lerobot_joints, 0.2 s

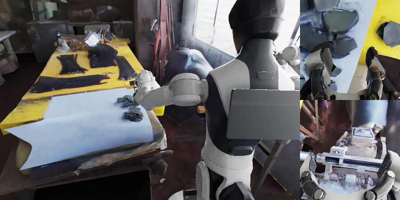R joints -67 -14 104 -121 -7 14 70, 458 -350 366, 78 22 -59, 27 -96 0, 120. L joints 34 -56 -59 -54 43 28 -67, 588 461 51, 36 20 -91, 47 -88 -1, 61. Camera -663 422 780, 86 -3 -51, -4 -100 1
{"right_j1.pos": -66.5, "right_j2.pos": -14.2, "right_j3.pos": 104.0, "right_j4.pos": -121.0, "right_j5.pos": -7.2, "right_j6.pos": 13.7, "right_j7.pos": 70.3, "right_grip.pos": 100, "left_j1.pos": 34.0, "left_j2.pos": -55.6, "left_j3.pos": -58.6, "left_j4.pos": -53.7, "left_j5.pos": 43.3, "left_j6.pos": 27.6, "left_j7.pos": -67.3, "left_grip.pos": 51}

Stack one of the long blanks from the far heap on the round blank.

{"right_j1.pos": -66.5, "right_j2.pos": -14.2, "right_j3.pos": 104.0, "right_j4.pos": -121.0, "right_j5.pos": -7.2, "right_j6.pos": 13.7, "right_j7.pos": 70.3, "right_grip.pos": 100, "left_j1.pos": 34.8, "left_j2.pos": -54.9, "left_j3.pos": -59.1, "left_j4.pos": -54.0, "left_j5.pos": 42.8, "left_j6.pos": 27.1, "left_j7.pos": -67.0, "left_grip.pos": 51}
